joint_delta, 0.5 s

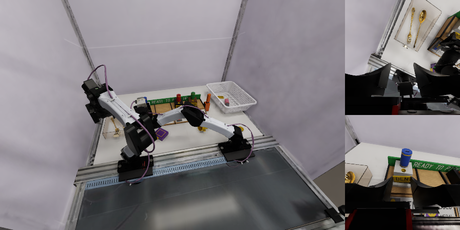R joints 68 158 126 27 69 -5, 382 225 93, 100 -1 -3, 0 -99 17, 53. L joints 37 56 66 -66 6 7, 175 422 227, 51 27 -81, 47 -88 0, 70. Camera -432 176 756, 72 -14 -68, -19 -98 0

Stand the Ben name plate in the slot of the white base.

R497465422540491585459 L500500500500500500501
